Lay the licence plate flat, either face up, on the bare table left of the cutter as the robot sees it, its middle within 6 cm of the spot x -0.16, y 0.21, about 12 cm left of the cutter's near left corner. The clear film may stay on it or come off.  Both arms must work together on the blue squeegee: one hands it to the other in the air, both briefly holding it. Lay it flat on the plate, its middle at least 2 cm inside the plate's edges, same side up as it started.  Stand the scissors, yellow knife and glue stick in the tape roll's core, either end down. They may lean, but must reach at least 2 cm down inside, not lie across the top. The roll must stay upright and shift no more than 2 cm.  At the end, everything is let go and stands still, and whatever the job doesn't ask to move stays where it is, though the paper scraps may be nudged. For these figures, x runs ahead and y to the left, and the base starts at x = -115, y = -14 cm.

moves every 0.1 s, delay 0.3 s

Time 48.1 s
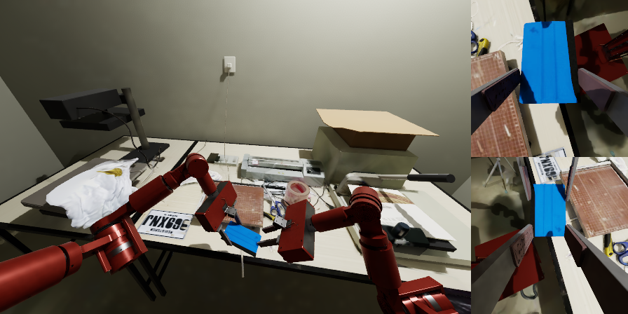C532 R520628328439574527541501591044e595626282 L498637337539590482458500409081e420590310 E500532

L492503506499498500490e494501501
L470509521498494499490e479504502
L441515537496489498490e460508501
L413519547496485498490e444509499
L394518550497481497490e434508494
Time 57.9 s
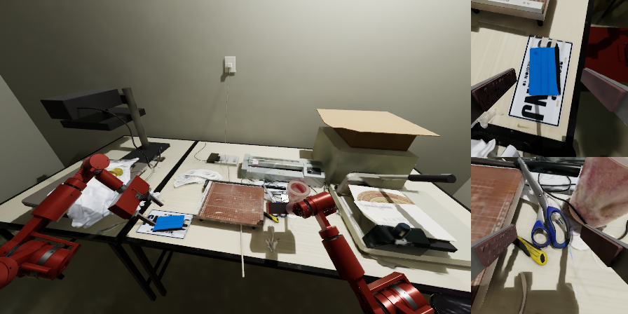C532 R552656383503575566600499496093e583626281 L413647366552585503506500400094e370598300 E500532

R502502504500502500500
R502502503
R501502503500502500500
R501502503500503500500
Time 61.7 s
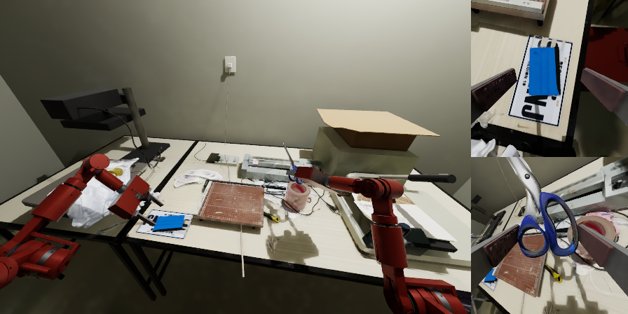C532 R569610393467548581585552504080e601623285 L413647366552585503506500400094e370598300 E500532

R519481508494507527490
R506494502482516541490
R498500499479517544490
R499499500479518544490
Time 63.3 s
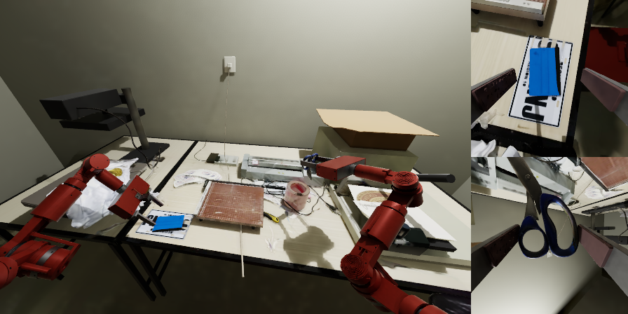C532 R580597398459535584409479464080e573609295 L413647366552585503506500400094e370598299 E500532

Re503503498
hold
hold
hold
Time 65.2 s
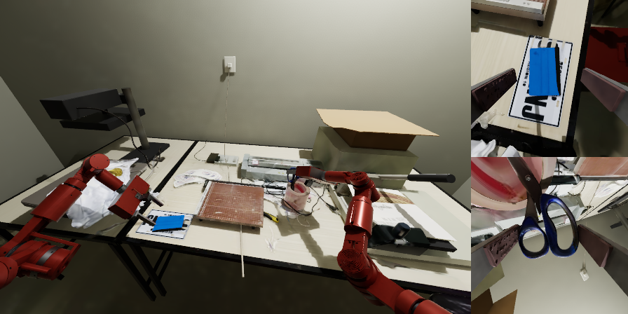C532 R574627412465554577410459487080e571606296 L413647366552585503506500400094e370598299 E500532

R500499500500500500514
R499500500500500500510
hold
hold
hold
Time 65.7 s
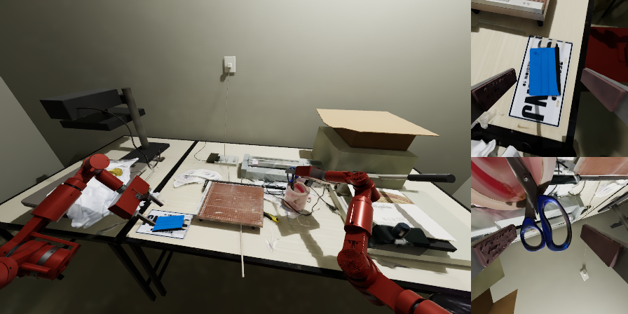C532 R574627413465554577410459487094e571606296 L413647366552585503506500400094e370598299 E500532

R506488486
R513477472
R508477472498495494460
R505478475497491488460e516499507
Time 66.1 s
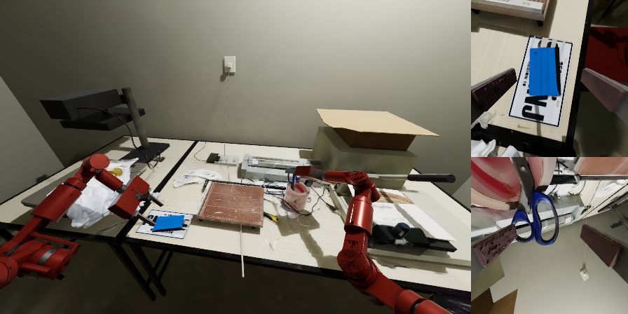C532 R575625410465554577409459488094e572607296 L413647366552585503506500400094e370598299 E500532

R506476477497491486464e520497509
R507477477497491486482
R504486488505482477492
R502496498513473469500
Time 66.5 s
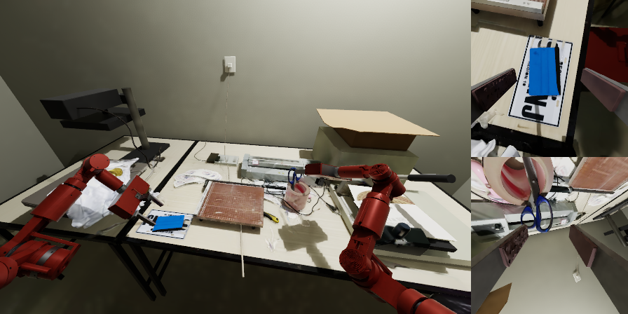C532 R578615399465561571406471479050e575607297 L413647366552585503506500400094e370598300 E500532

R501501500515470468500
R501500500515470467500e530511497
R501500500515471467500e530509497
R502501500515471468500
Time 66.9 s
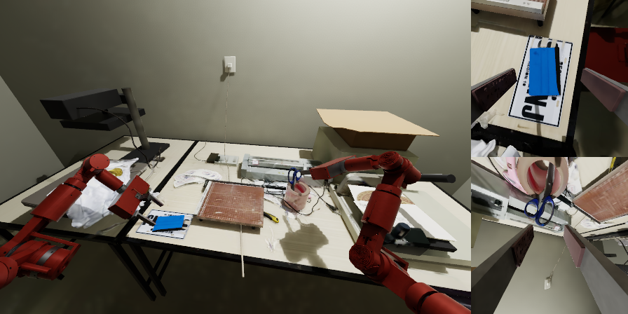C532 R579611396467564569417515446043e584607299 L413647366552585503506500400094e370598300 E500532

R501501500515470468500
R501500500515470468500
R501500499516470467500
R501500500516471467500
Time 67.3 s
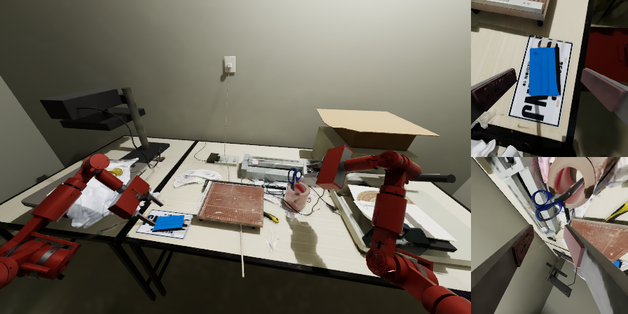C532 R579611396467565569467561428043e595610298 L413647366552585503506500400094e370598300 E500532

R501500500515471468500
R502500500515470468500
R501500500515470468500
R501500500515471467500
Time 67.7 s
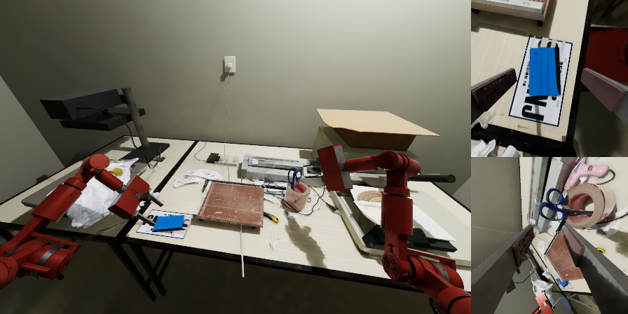C532 R579612395467565569534576445043e605611297 L413647366552585503506500400094e370598300 E500532

R501499500509484482500
R501500500502497497500
hold
hold
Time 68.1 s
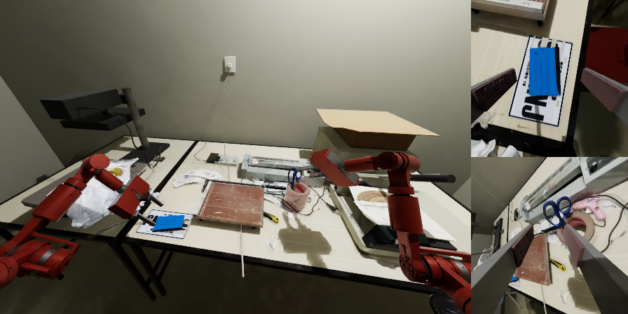C532 R580612396468565569578560480043e612610296 L413647366552585503506500400094e370598300 E500532

hold
R499501500500499499500e500500500
R497504499500497498500e500501499
R493509497501493496500e500503497
R489515496502490493500e499506495
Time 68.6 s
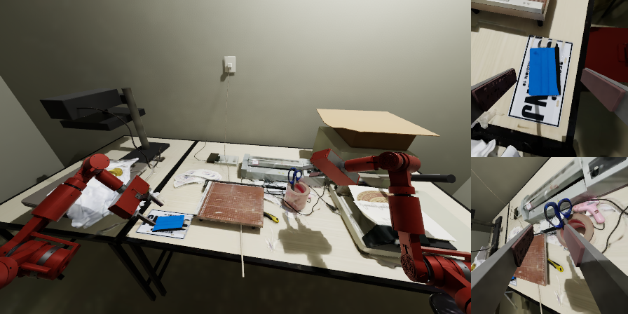C532 R580611396468565569578560481043e613610296 L413647366552585503506500400094e370598300 E500532

R487520494502488491500e499507494
R485523492503485490500e499508493
R483526491504483490500e499509491
R481528489504482489500e499510491
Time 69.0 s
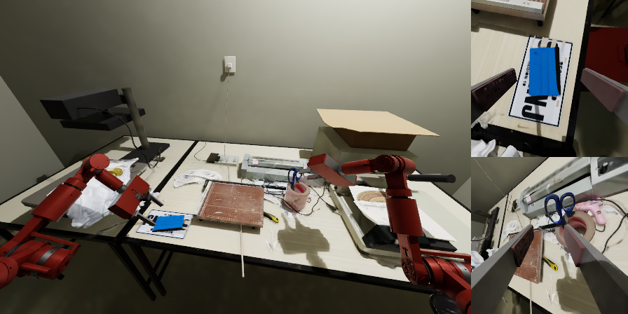C532 R576617394465566566585552493043e613612294 L413647366552585503506500400094e370598300 E500532

R480530487504481489500e499510490
R479531485505480489500e499510490
R479532484505480489500e499511489
R479532483505480490500e498510489
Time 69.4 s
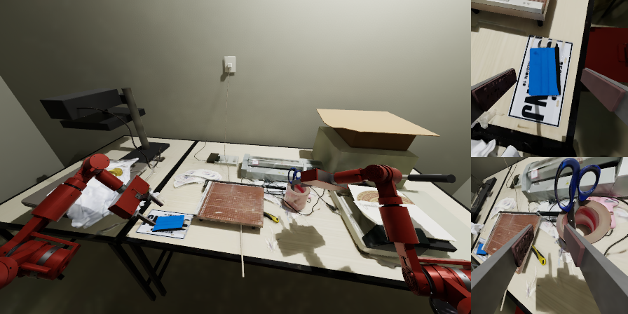C532 R568629390458569560591536521043e612616291 L413647366552585503506500400094e370598300 E500532

R480530483506480491500e499510489
R481530482506480491500e499509489
R483527482506482492500e499508490
R484525483505483494500e499508490
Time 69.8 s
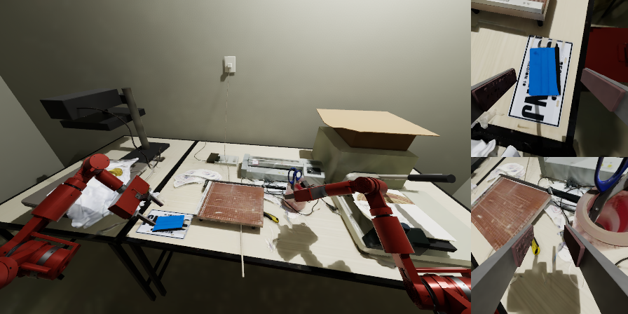C532 R559642383452571552584519552043e612620286 L413647366552585503506500400094e370598300 E500532

R486522485505485495500e498506492
R488518486505488495500e499506492
R490515488503490496500e499504494
R493510492502492498500e499502496
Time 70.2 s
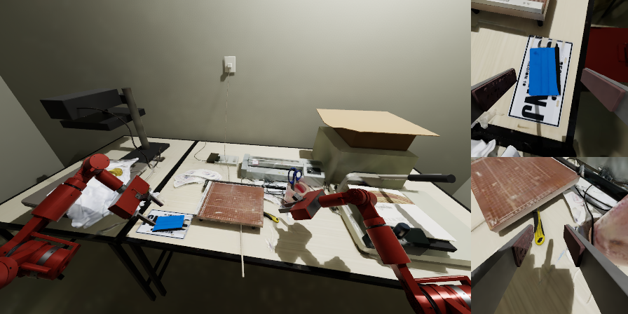C532 R553653376447572545568505573043e611624282 L413647366552585503506500400094e370598300 E500532

R496506495502496499500e500502497
R498503498e500501498
hold
hold
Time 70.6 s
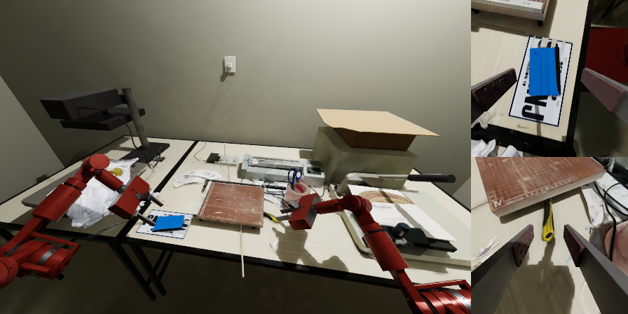C532 R549658372445572542560500580043e611625280 L413647366552585503506500400094e370598300 E500532

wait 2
R496508504e496500502
R488526511e487501503
R487529511e486501503
R492514504e492500501
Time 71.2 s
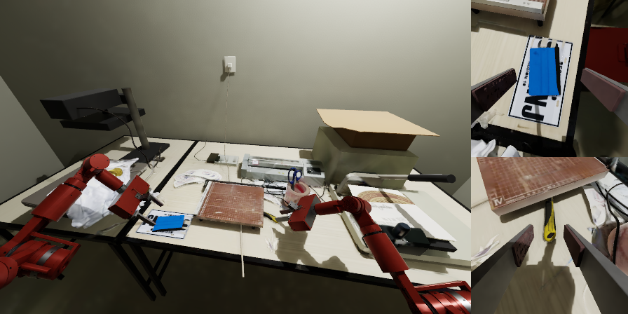C532 R548659372445572542560500580043e610626280 L413647366552585503506500400094e370598300 E500532

R498502500
hold
hold
hold
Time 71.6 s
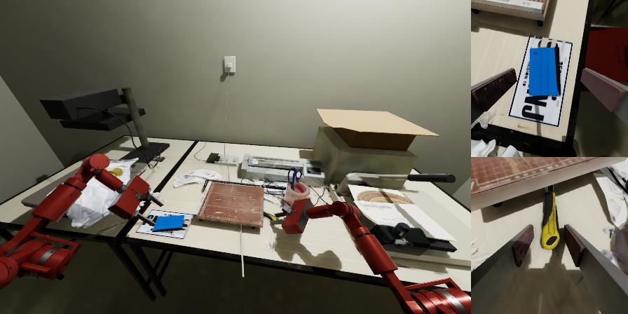C532 R545667375445572541560500580043e607626280 L413647366552585503506500400094e370598300 E500532

R500499500500500500460
R500499500500500500460
R500500500500500500473
R500500501500500500476
R500500500500500500476
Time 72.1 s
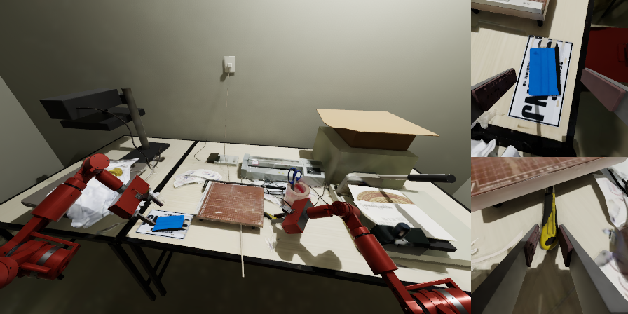C532 R545667375445572541560500580024e607626280 L413647366552585503506500400094e370598300 E500532

R500500500500500500476
R501496500
R503493500
R508495499
R512498499
R514499498
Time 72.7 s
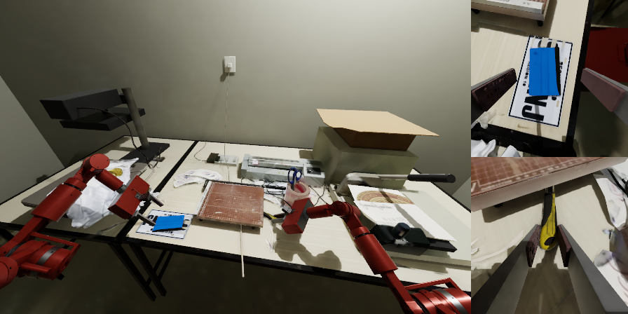C532 R545666375445573541559499581024e608626280 L413647366552585503506500400094e370598300 E500532

R514499498
R514499498
R514499498
R513499498
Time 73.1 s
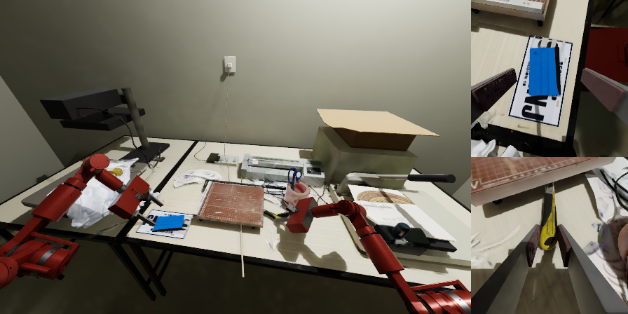C532 R551665374445572541560499580024e611626279 L413647366552585503506500400094e370598300 E500532

R514499498
R514499498
R514499498
R514499498
